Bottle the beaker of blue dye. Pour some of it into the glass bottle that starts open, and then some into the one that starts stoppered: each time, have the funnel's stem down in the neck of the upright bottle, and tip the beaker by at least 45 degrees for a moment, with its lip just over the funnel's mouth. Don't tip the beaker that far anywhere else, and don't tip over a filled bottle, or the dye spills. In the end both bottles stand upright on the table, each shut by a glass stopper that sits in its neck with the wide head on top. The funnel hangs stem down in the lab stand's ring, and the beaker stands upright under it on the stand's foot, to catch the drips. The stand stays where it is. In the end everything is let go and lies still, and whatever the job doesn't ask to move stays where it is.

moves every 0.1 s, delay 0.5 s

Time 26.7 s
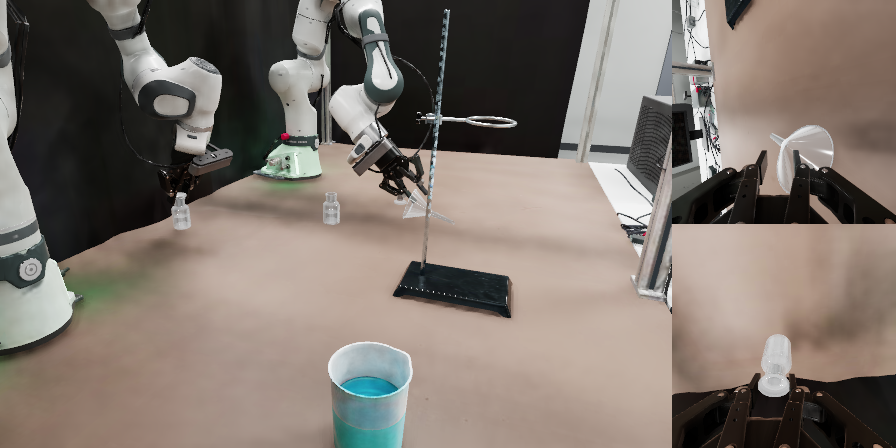C521 R400589523464591522449501414039e395446431 L560592538563572470435570530035e503451620

R502501498 L499499501500500500464
R502501498 L499499501500500500466
R502501498 L500499501500500500484
R502501498
R502501498
R502501498
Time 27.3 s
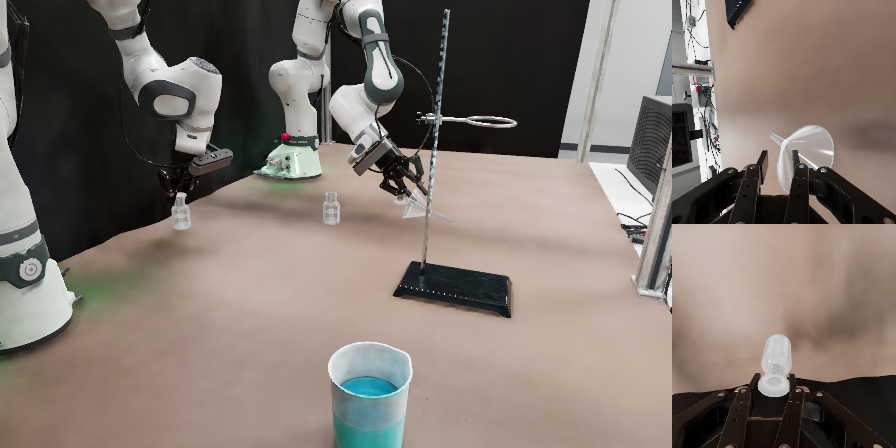C521 R400589523464591522449501414039e395446431 L560592538563572470435570530024e503451620

R502501498
R502501498 L499499502
R502501498
R502501498
R500494497499501501490
R499488496499502502490
R499481496499502502490 L500494502500498500497
R499473496499502502490 L500490502499497501497
R500468498 L500475502497492503497
R501464500 L500462502496488505497
R501461500501503500490 L500447503495485507497
R501460500501503500490 L500437503496485507497
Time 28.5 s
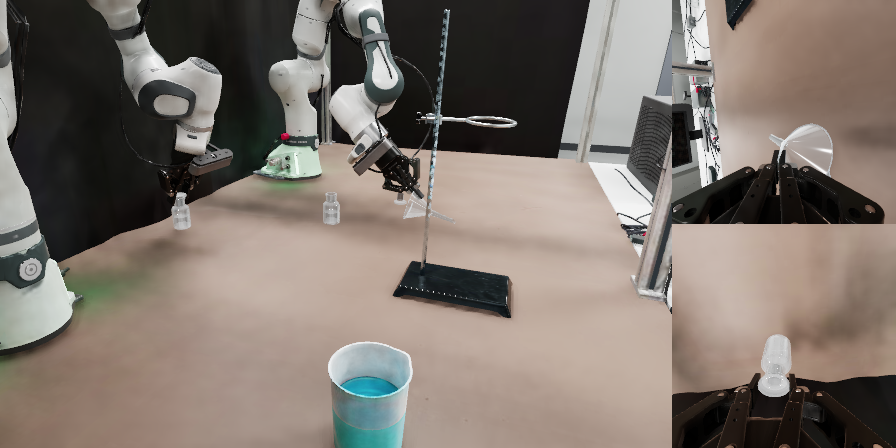C521 R400589522464591522449500414039e394446431 L560592538563572470435570530003e503451621

R509463491501503501490 L499432506496484507497
R517466483501503501490 L496432509495484507497
R529475469501503501490 L487440514495483508497
R537484459501503501490 L479449519494481509497
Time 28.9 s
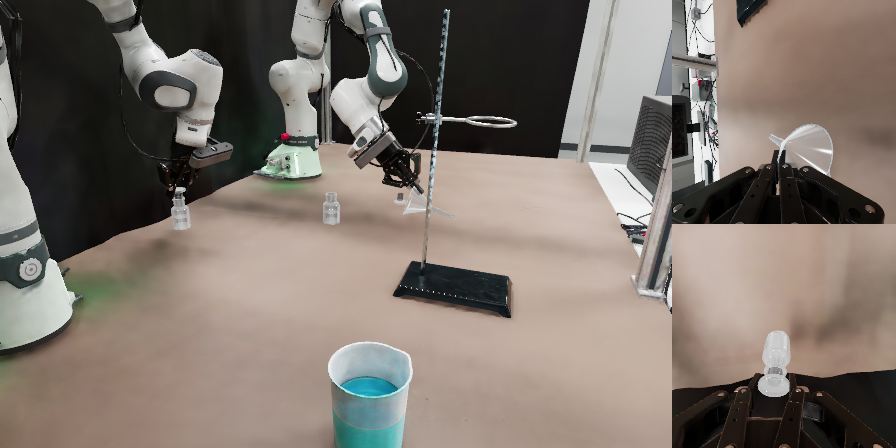C521 R400584522463591520451500413039e390445429 L559587537562574472430567522003e500449623

R542491449502503502490 L475465520494481512497
R544494444502502502490 L473478519494481514497
R545495442502502502490 L473488517494481515497
R546495443 L473493515494481516497
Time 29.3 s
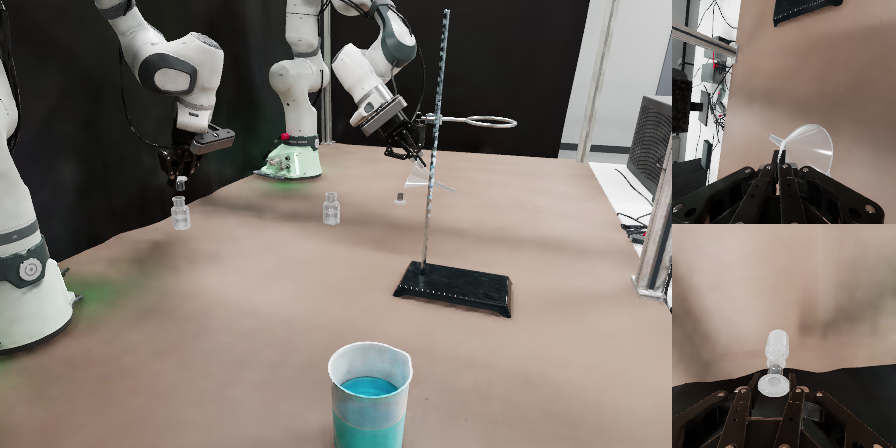C521 R404577519465591520450500413039e383442425 L560567537559577478422562505003e488443631

R546495443 L474495512494481517497
R547495442 L476495510493481518497
R547495441 L473494508493482519497
R547495442 L470493507493483520497
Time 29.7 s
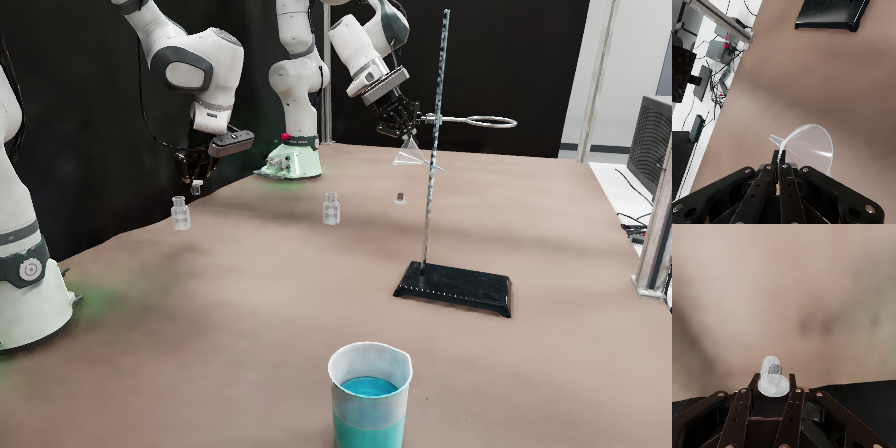C521 R419576504464591520450500414039e381441421 L553556541553583482416551483003e475439640

R547496444 L463492506492484521497
R548497446 L459491504492485521497
R550498449 L457490503492486522497
R552499450502500503490 L457490502491487522497
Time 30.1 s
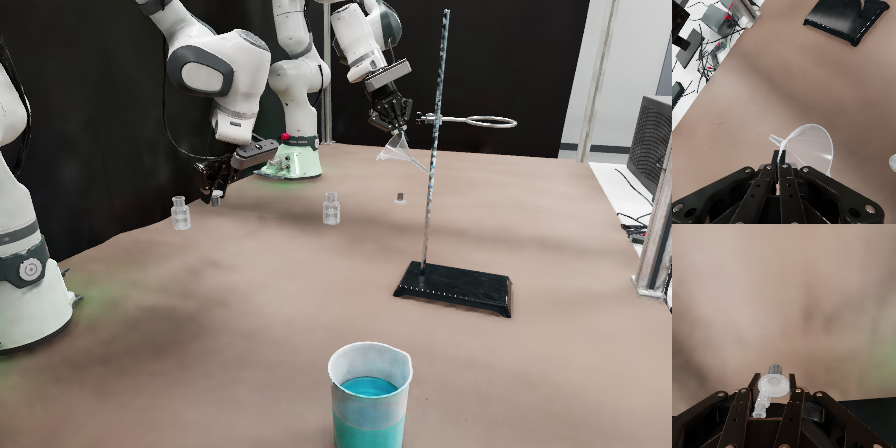C521 R435577486464591522448500414039e383441418 L546554544543589484415534461003e470439644

R553503451502500503490 L457491500491487523497
R553507452502499503490 L456491499490488523497
R547521459502499503490 L454491497490489524497
R541533466502499504490 L451491495489490524497
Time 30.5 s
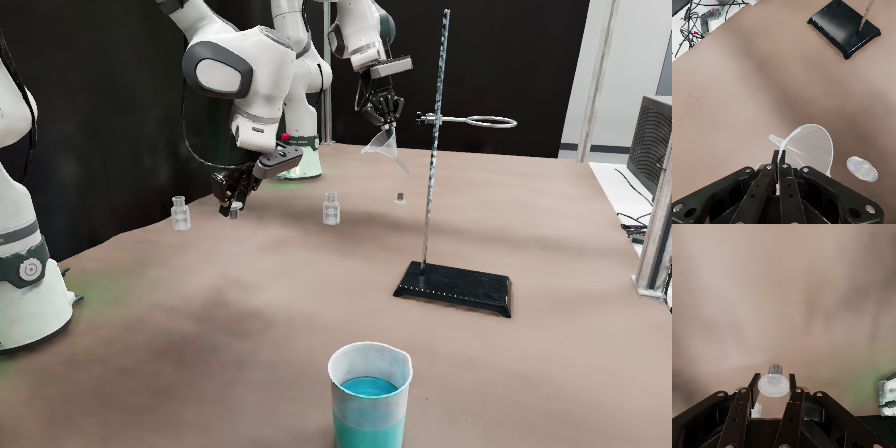C521 R450578467466592521448500415039e387441415 L538552545528594482419512442003e467439649

R530542478502500504490 L450490493489491525497
R524546487502500503490 L449490491488492525497
R517540495 L451491491488492525497
R513531499 L453493491488492525497
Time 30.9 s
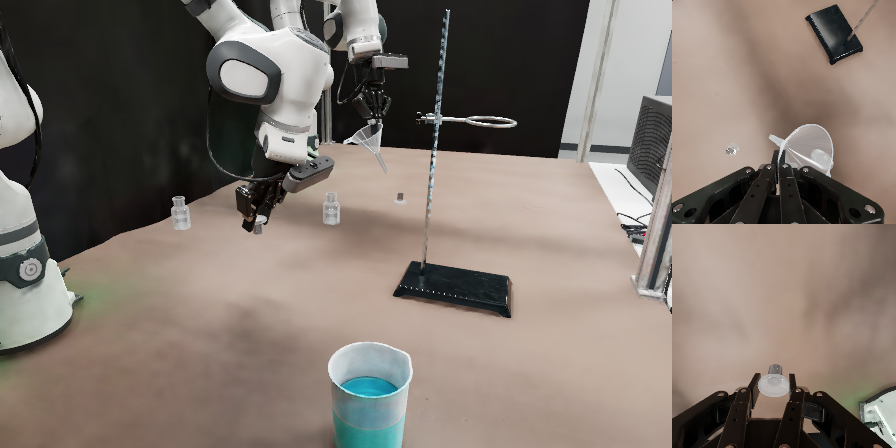C521 R465580450467592521448500415039e397443411 L528550544511596475430490429003e465439654

R511522501 L459501492490494521497
R510515501 L465507493491496517497
R509510501 L473516494494499511497
R507507501 L481523493495501507497
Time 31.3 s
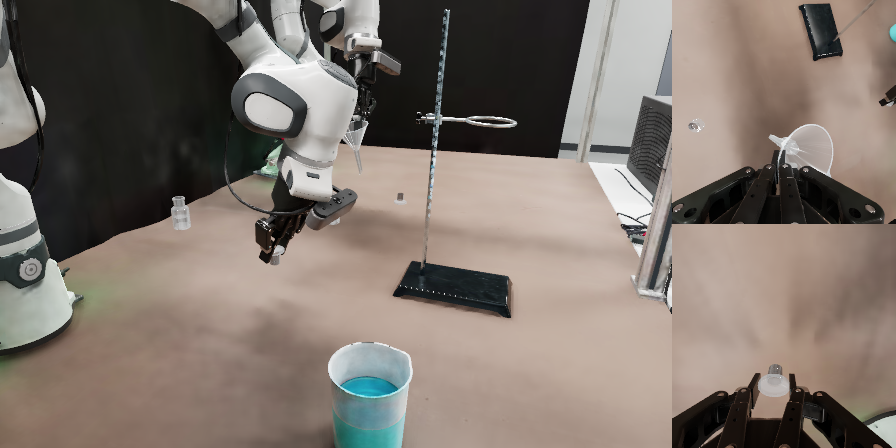C521 R472592441464591521448499415039e410448409 L516548542494593464445467423003e464439660

R507504501 L487522493497502504497
R506503501 L491520492498502503497
R506503501 L494513490498502503497
R506503502 L495508489498502503497
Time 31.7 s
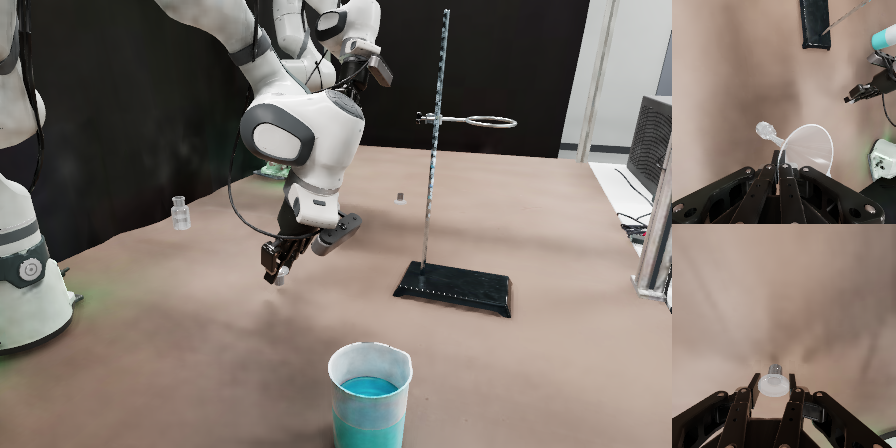C521 R474602440464591521448499414039e419453408 L506549541480587455461451422003e466439662

R506501502 L495504490497502502497
R506500502 L495502489497502502497
R506498502 L494501489497502502497
R506498502 L493501490498502503497
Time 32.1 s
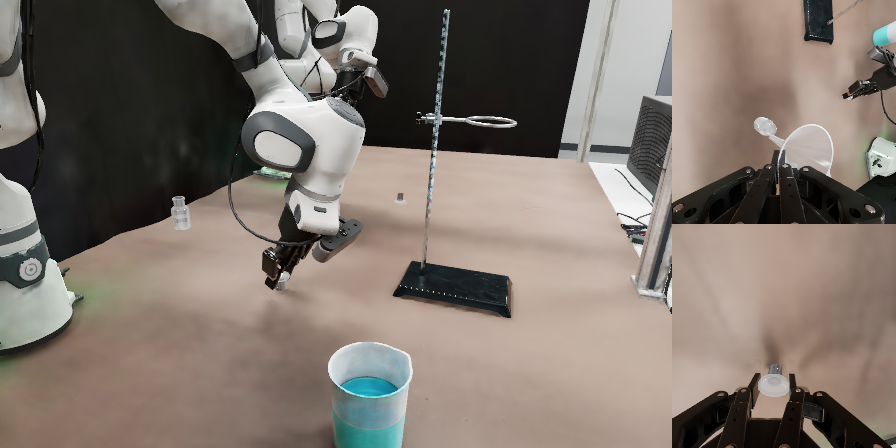C521 R474604440464591521448499414039e420454408 L504555542479586454462450423003e467439661

R506498502 L495502491498502502497
R506498502 L498501492
R505498501 L500500494
R503498501 L501499496
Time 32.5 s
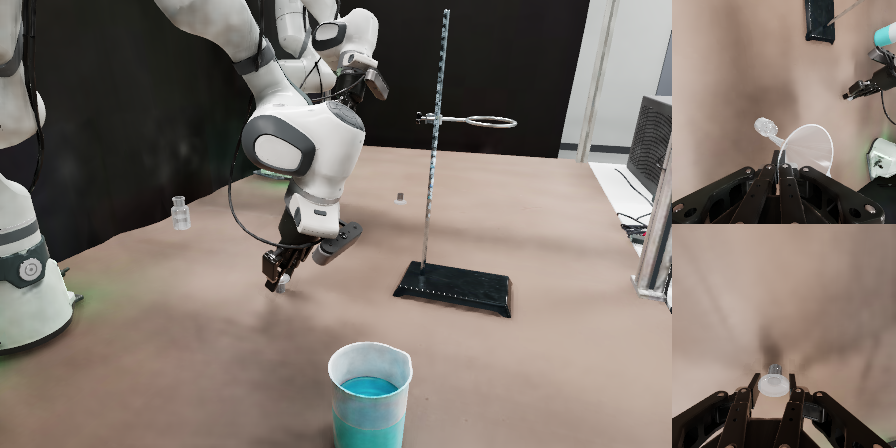C521 R474605440464591521448499414039e421455408 L504555542479586454462449423003e468439660

L501499498
hold
R498499500
R498499500 L499499502
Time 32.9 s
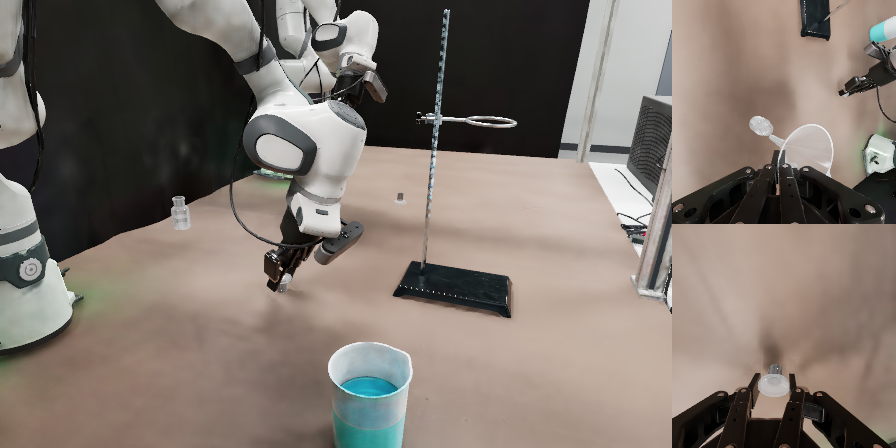C521 R475605440464591522448500414039e421455408 L502556540476585453461447424003e469439659

L499499502
L499499502
R499499502 L499499502
R500499502 L499499502
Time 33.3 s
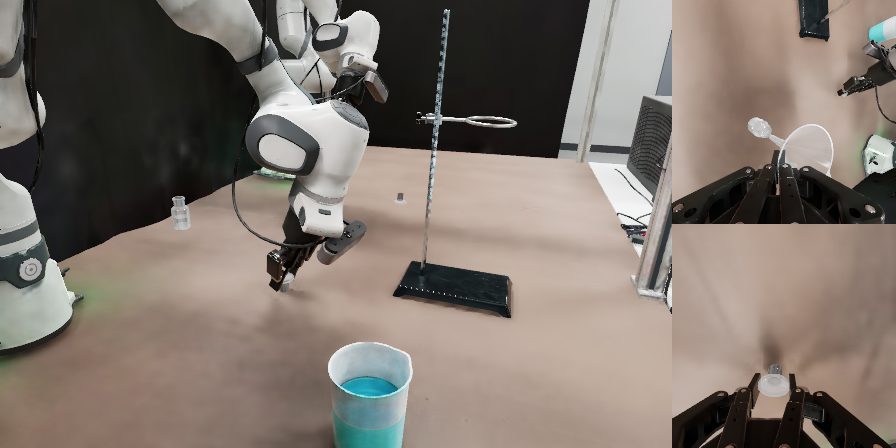C521 R476604440464591522448500414039e422455408 L503556539476585453461447425003e470439658

L499499502
L499499502
L499499502
L499499502
L500501501501499499497
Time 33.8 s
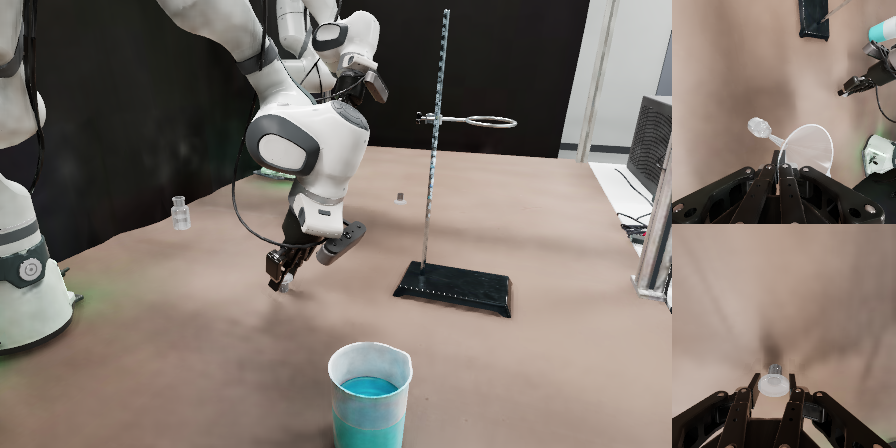C521 R476604440463590522448500414039e422455408 L503556539476585453461447425003e470439658

L501502500501499497497
L502503499501499496497
L503504499501499495497
L502504500501499496497
L502504500501499497497
L502503501501499498497
L501503501
L501503501
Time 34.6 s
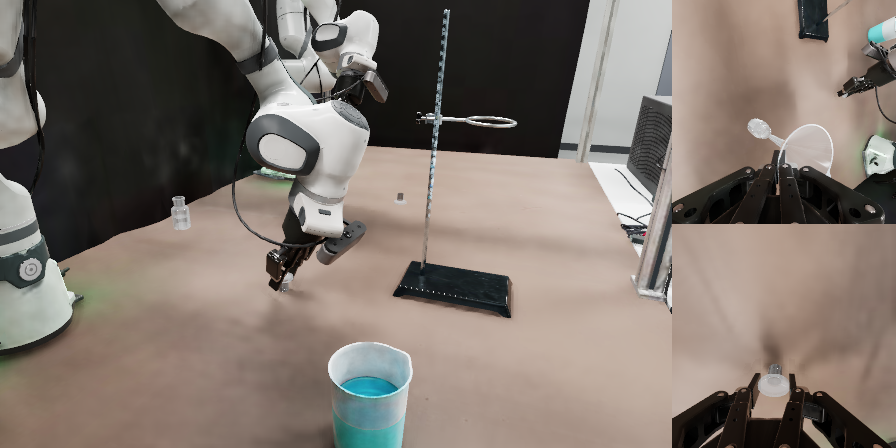C521 R476604440464590522448500414039e422455408 L503556539477585452461447425003e469439658

L501503500
L501502500
hold
hold
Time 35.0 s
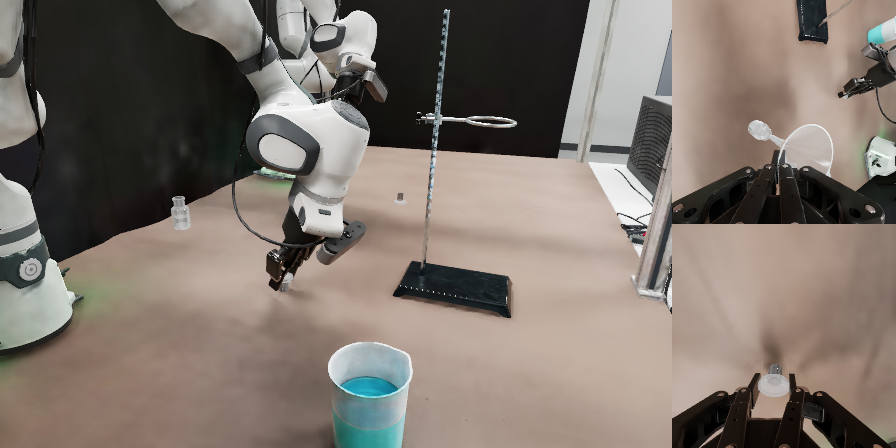C521 R476604441464590522448500414039e422455408 L503556539479585452460448425003e469439658

hold
hold
hold
R499500500500500500531 L501504500
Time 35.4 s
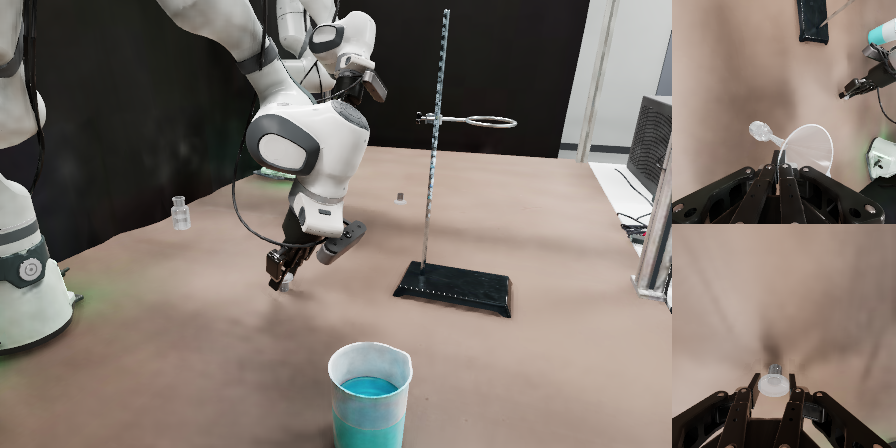C521 R476604441464590522448500414038e422455408 L503557539480585452459448425003e469439658

R499500500500500500531 L501506500
R499500500500500500531 L501511500
R500500500500500500523 L500515499
R500500500500500500510 L499520499
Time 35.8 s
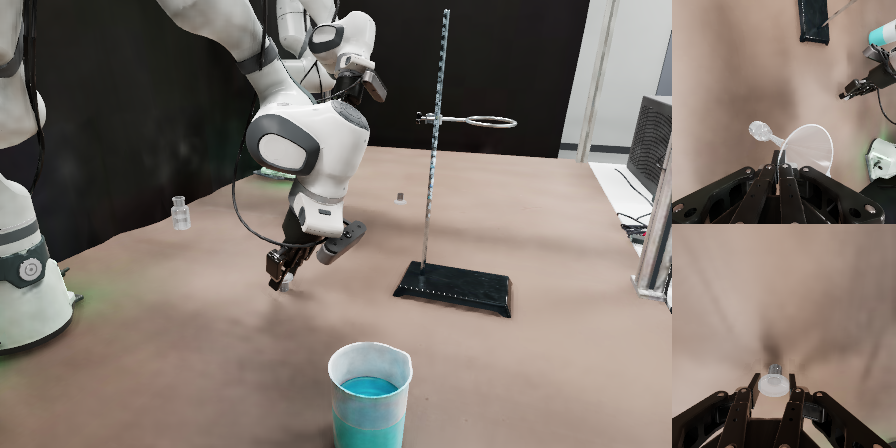C521 R476604441464590522448500414038e422455408 L503557539480586452460448424003e469439658

L498523497
R500492500500498497519 L497529497
R500485500501496495519 L498534496
R498476488502492489517 L499536497
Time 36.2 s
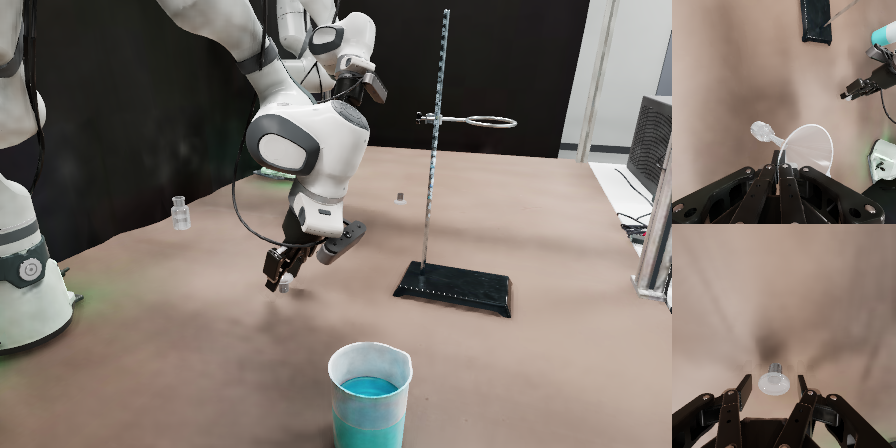C521 R476604441463590522448500414070e422455408 L504559539481586453460450423003e470439656

R496470474503488483500 L500536497
R490473454504485479500 L501528495
R485477439504484477500 L501520493
R481482432505484476500 L502510491
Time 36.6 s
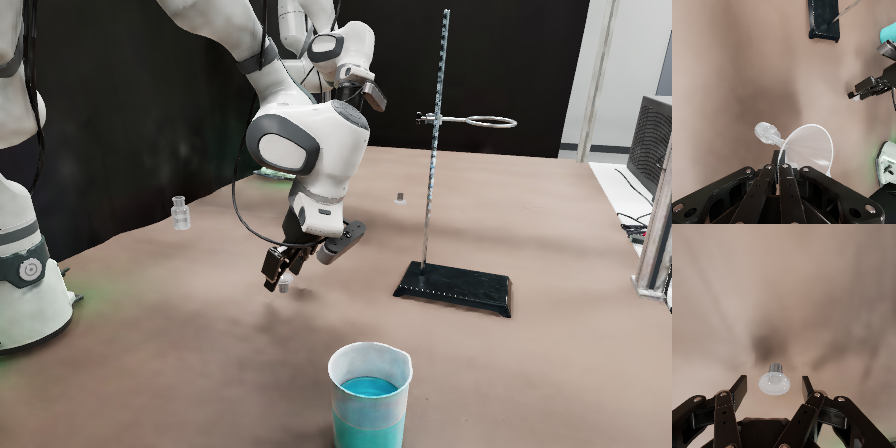C521 R476604441464591522449500414078e421454407 L503565540481587454460450423003e471439651

R480485430505484476500 L502503491
R481487431505484476500 L502499491
R483487431504484476500 L501497492
R485487432504484476500 L500498493
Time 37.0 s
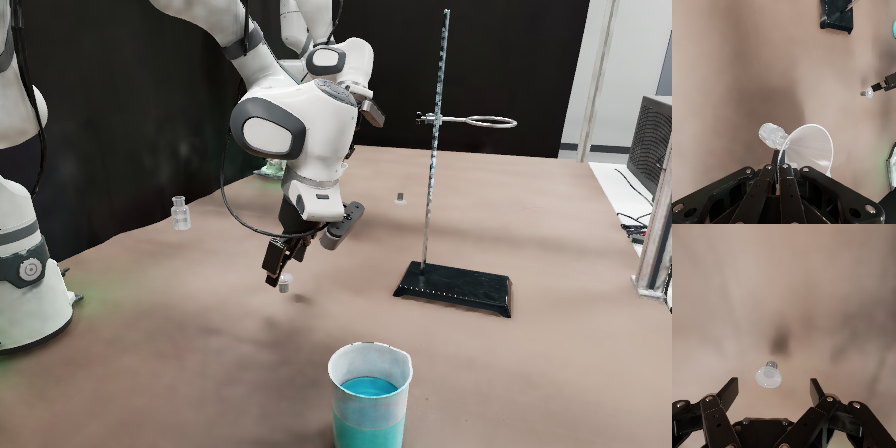C521 R477598434474594521461510409088e413450406 L503575541481587455460451423003e474439643

R486487432503484476500 L500498494
R486487432503484476500 L500499495
R487487433503484476500 L500500496
R487487433503484476500 L500500497
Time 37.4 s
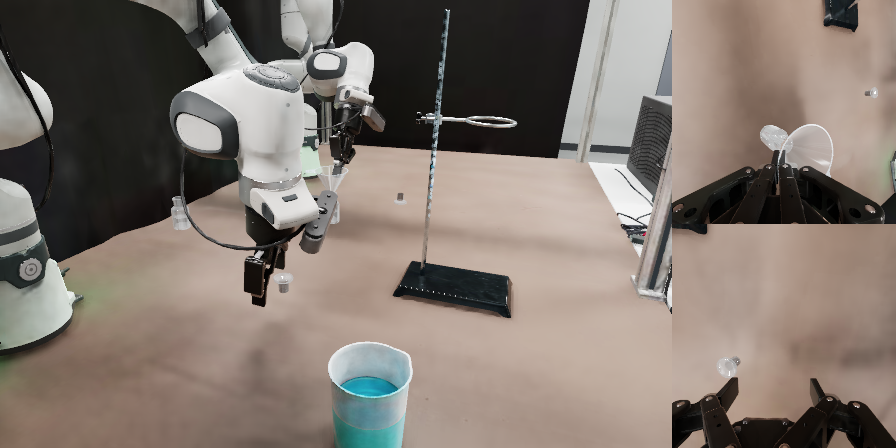C521 R474594413492596525481523405088e400444404 L503577540481587455460451423003e475439640

R488486435504484477500 L500501498
R489486437504484477500 L500500499
R493485436505484476500
R499487437505485476500
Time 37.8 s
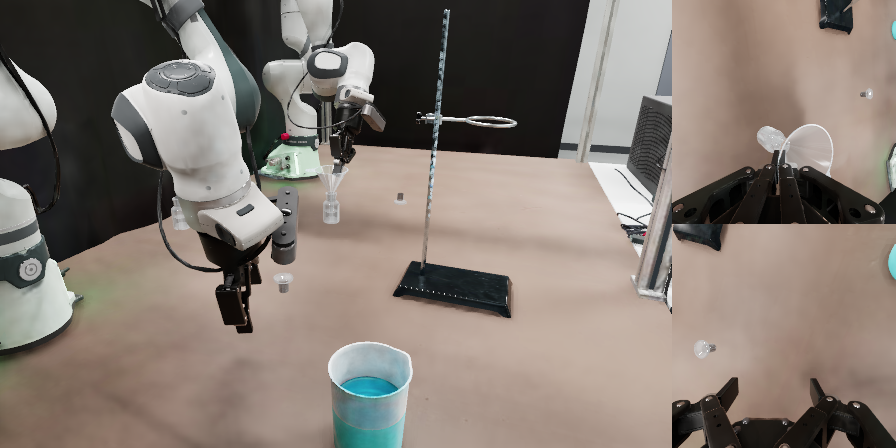C521 R471592393509595531504531405088e392442401 L503577539480586453460449424003e476439640

R503491436505485476500
R513500439504485477500
R521508441504484478500
R535517447504484479500
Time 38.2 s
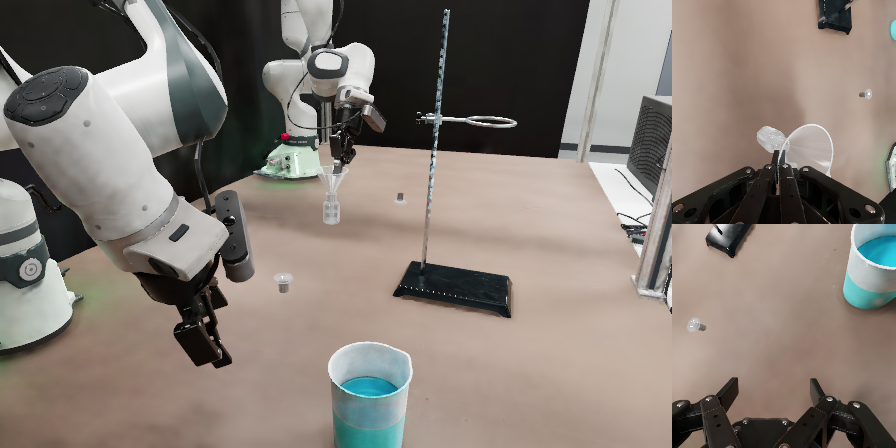C521 R466589372524589538527531409088e389442396 L503577539480586453460449424003e476439639

R545523451504483479500
R555528455505483479500
R561531457505483478500
R563531459505484478500
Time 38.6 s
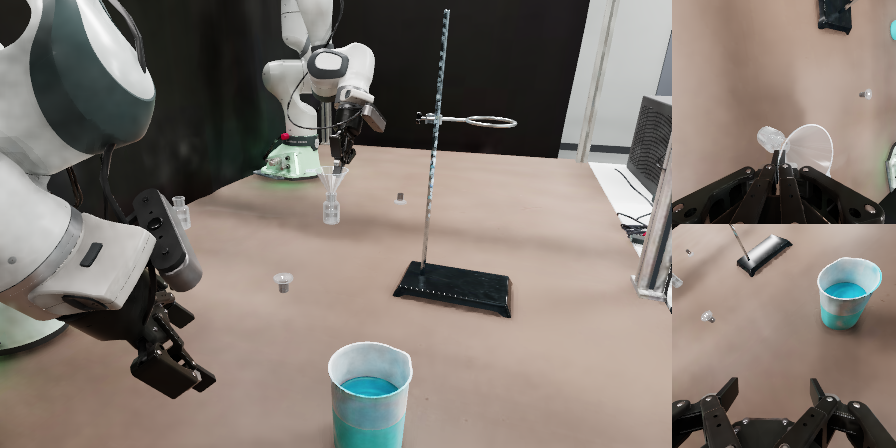C521 R465583355538579548549527417088e391444388 L503577539480586453460449424003e476439639

R564531460504484478500
R559529470504487480500
R554527480503489483500
R544524495502494488500
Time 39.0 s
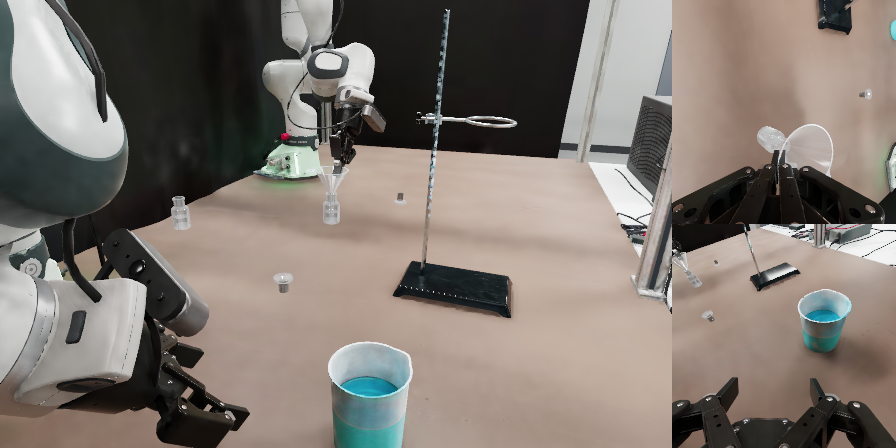C521 R476585343545567559568518429088e404453374 L503577539480586453460449424003e476439639

R536521507501497492500
R526515510500499495500
R518510509499501497500
R511507503498502498500
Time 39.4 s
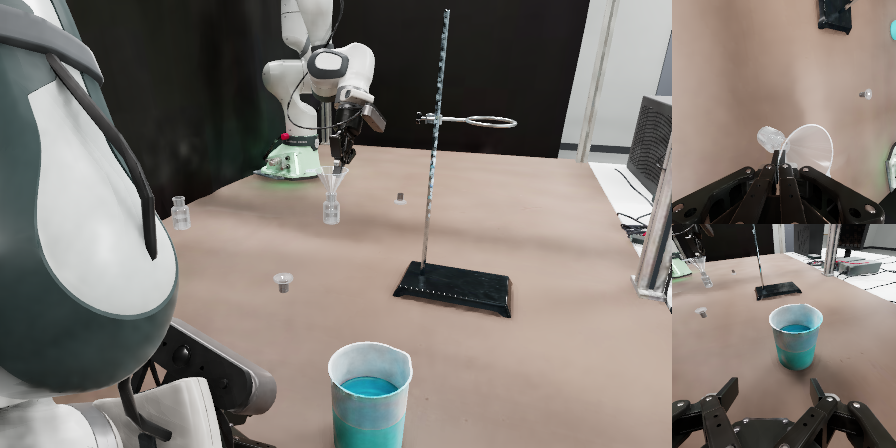C521 R493591335546555570581507442088e416469359 L503577539480586453460449424003e476439639

R507507498497502498500
R505507496497502499500
R504507496498502499500
R504507496498502499500
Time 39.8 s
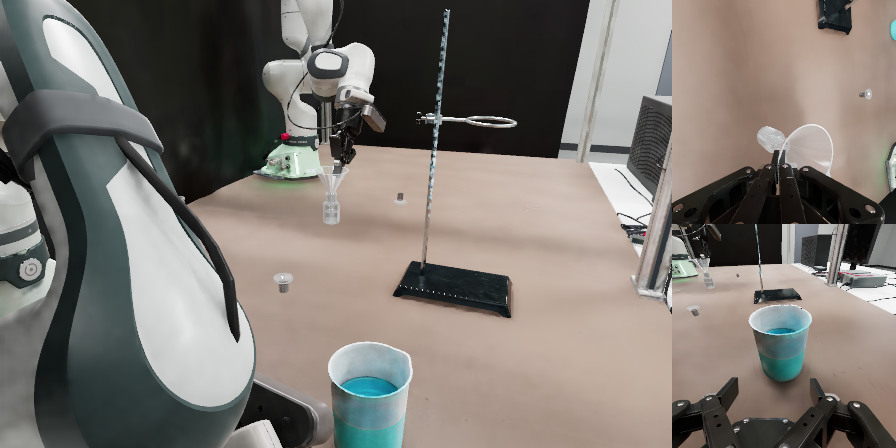C521 R503596338545549574584503447088e421478355 L503577539480586453460449424003e476439639

R504507496498502499500
R503507497498502499500
R502506499
R500505500
R499503500
R498501500
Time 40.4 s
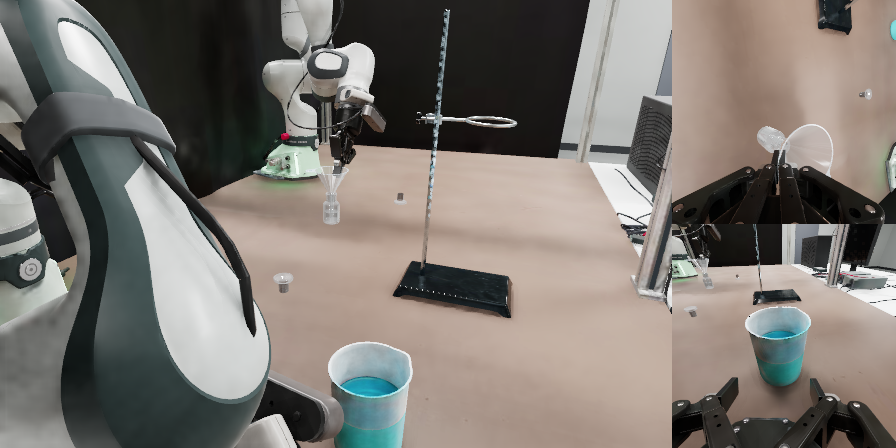C521 R504596338546549574584502446088e421478355 L503577539480586453460449424003e476439639

hold
hold
hold
hold
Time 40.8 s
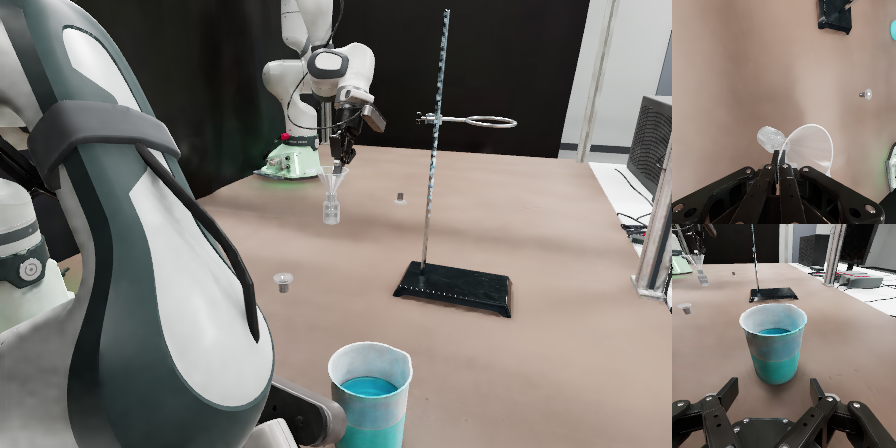C521 R505598337547550573584501445088e422478355 L503577539480586453460449424003e476439639

hold
R502499506
R505500511
R509500518
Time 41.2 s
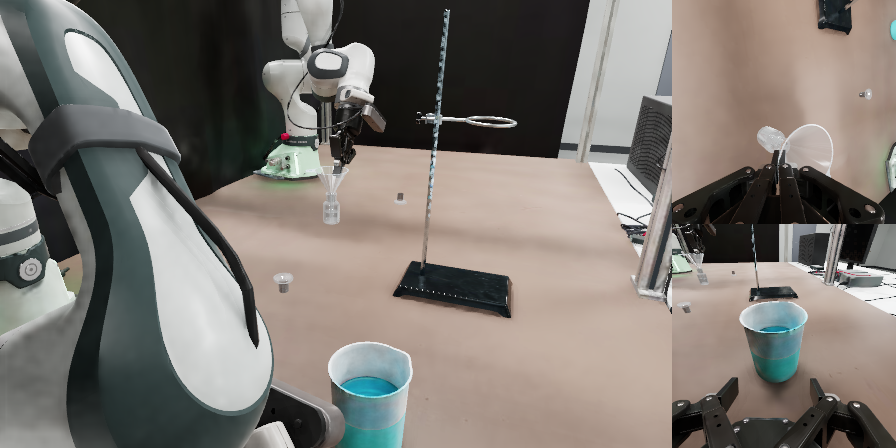C521 R505598337548550572583501445088e422479355 L503577539480586453460449424003e476439639

R512501523
R514500525
R514498525
R513496524
R513495523
R512493522
R511493521
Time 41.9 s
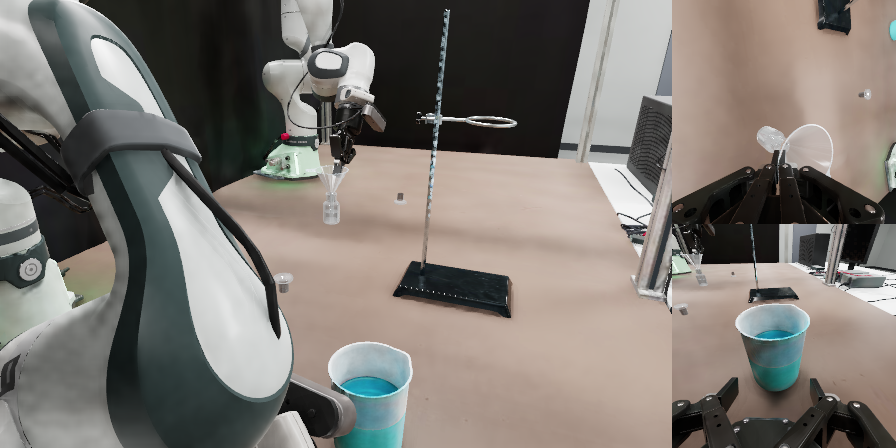C521 R507599341547550573584501445088e423479357 L503577538480586453460449424003e476439639

R508493517e494491502
R506493513e493492500
R503492508
R500491503
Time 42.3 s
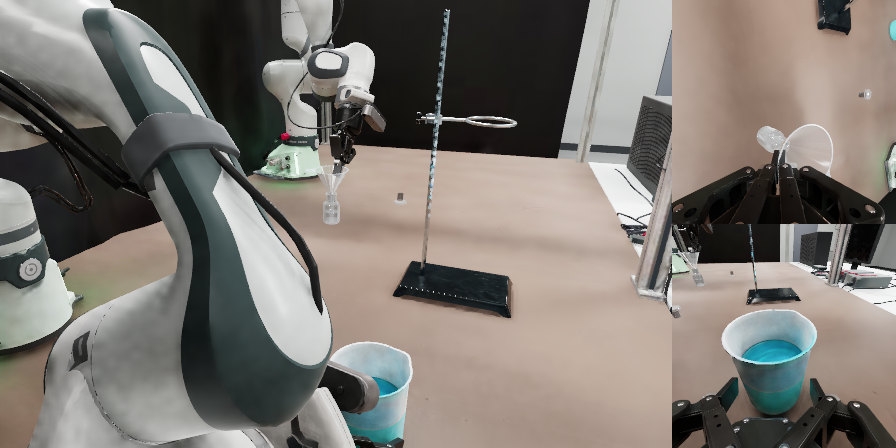C521 R512600348547550573584501446088e426478359 L503577538480586453460449424003e476439639

R499491501
R499491501
R499492501
R498493501
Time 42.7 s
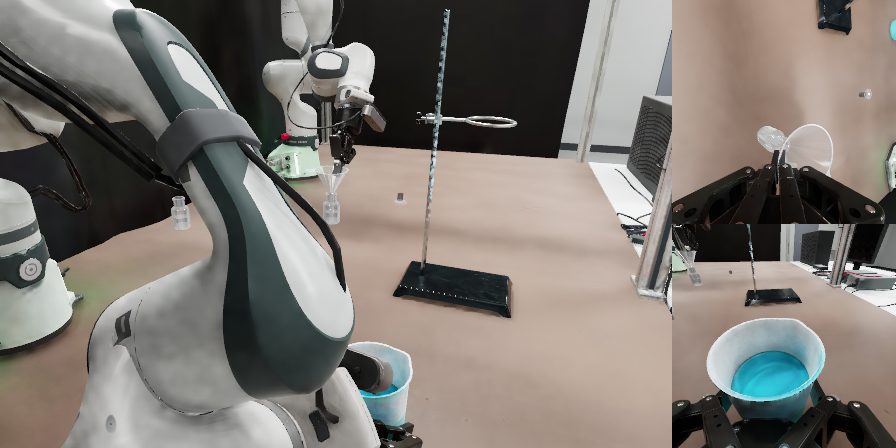C521 R515601353547550573584500446088e426477361 L503577539480586453460449424003e476439639

R498495501500500501460
R498497501500500501460
R498500501500499501460
R499500501500499501460
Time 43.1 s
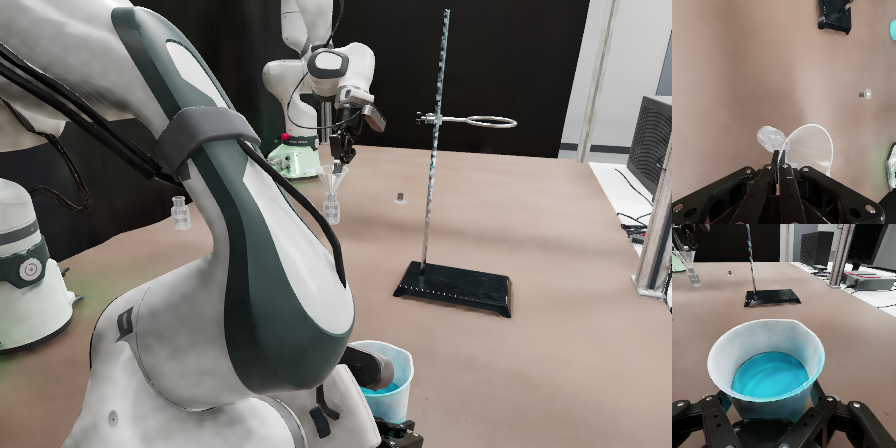C521 R515600354548550572584500445088e426477361 L503577539480586453460449424003e476439639

R499500501500499501460
R499501500500499501460
R499501500
hold
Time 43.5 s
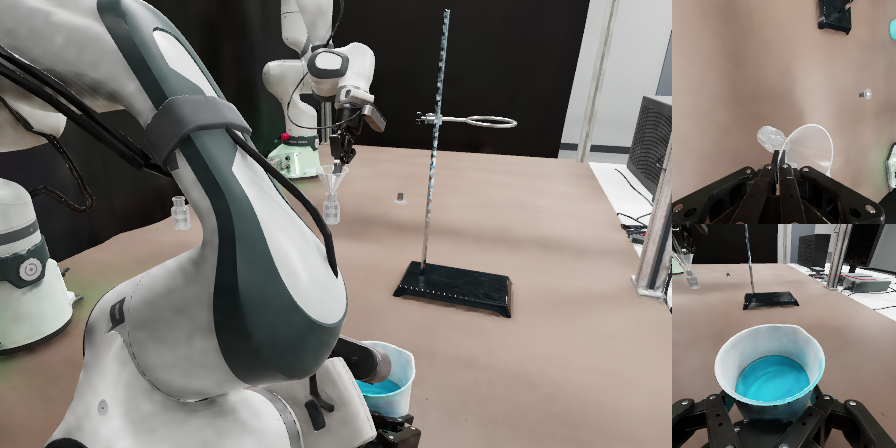C521 R515598354549550572583500444084e424476360 L503577539480586453460449424003e476439639

hold
hold
hold
hold
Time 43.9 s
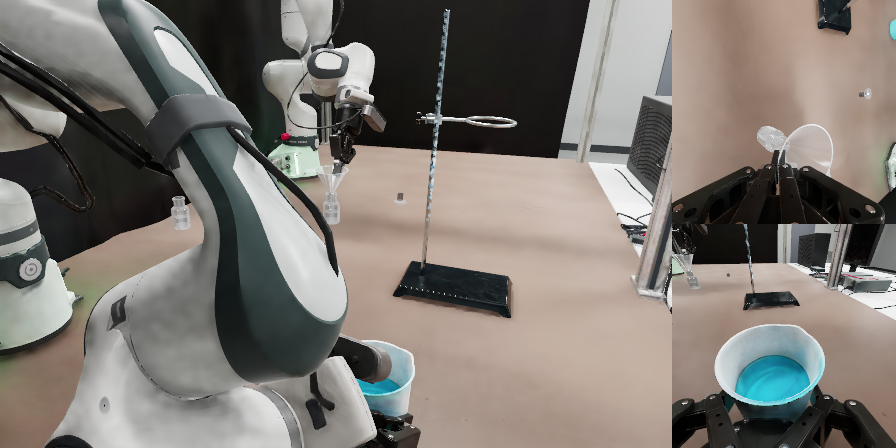C521 R515598354548550572583500444084e424475360 L503577539480586453460449424003e476439639

R500496500
R500491500500499500490
R500477500499497500490
R501464499499497500490
R502443500499496501490
R502427500498495501490
R499420510498493501490
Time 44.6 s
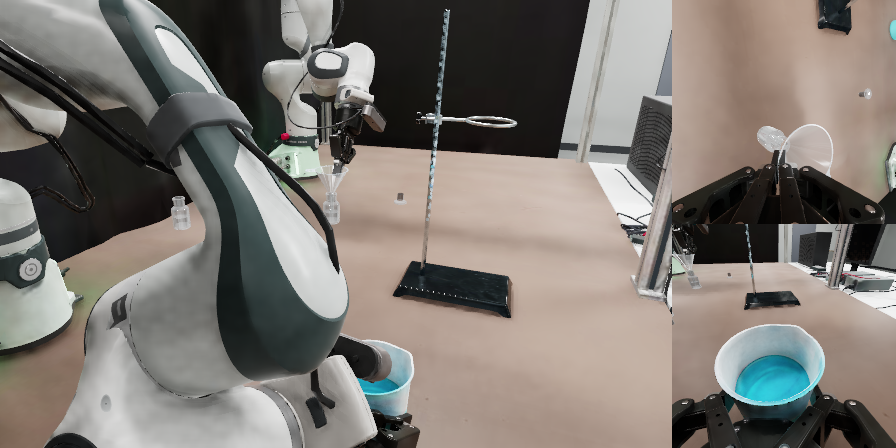C521 R514598354548550572583501445084e424475361 L503577539480586453460449424003e476439639

R496418519497492502490
R490439541497492502490
R485460560497492502490
R480482575497493502490
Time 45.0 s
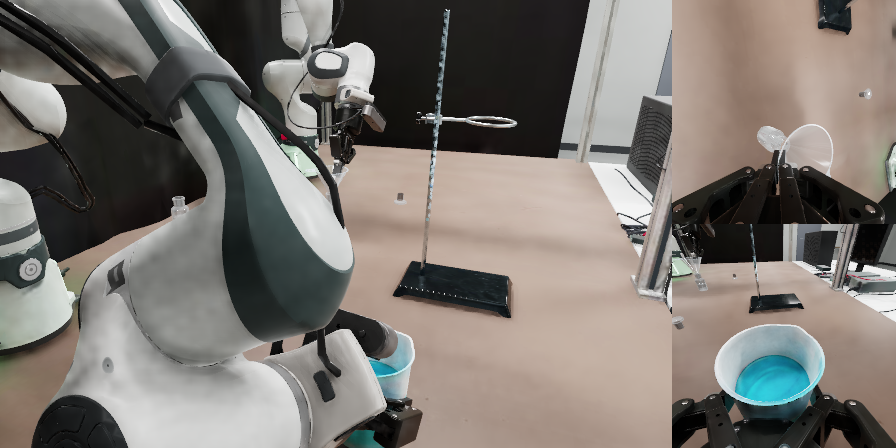C521 R514590354544552573585502448084e422471363 L503577539480586453460449424003e476439639

R478495581497493502490
R478501581497494502490
R478500579497495502490
R480497576497495501490
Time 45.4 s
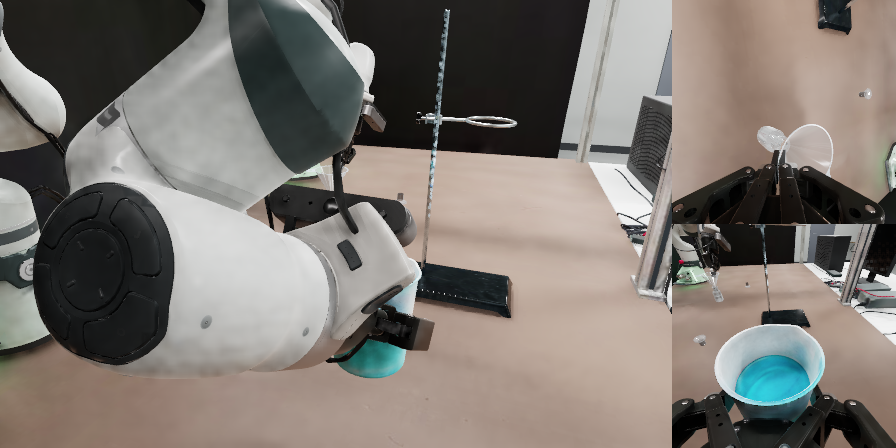C521 R514569359536555575589503455084e415461370 L503577539480586453460449424003e476439639

R482495575497496501490
R483493575497497500490
R485492576498497500490
R486492577499498499490
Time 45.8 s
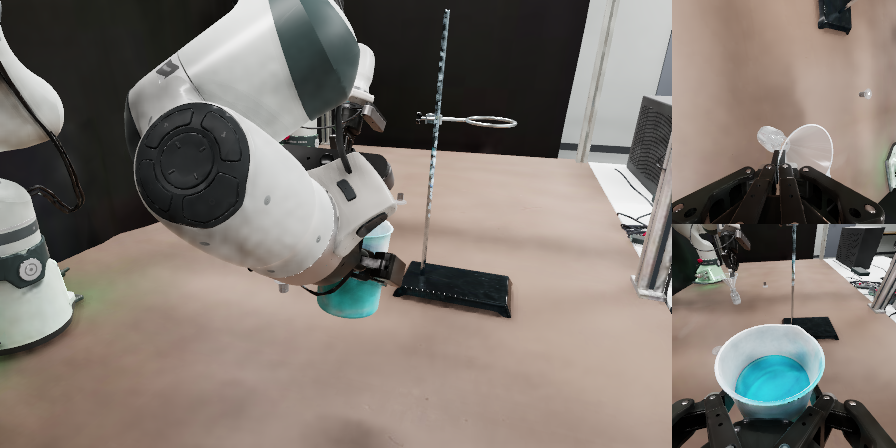C521 R508568383526559577593505464084e411453381 L503577539480586453460449424003e476439639

R487492577499498499490
R487493576499498499490
R487493576499498499490
R487492576499498500490
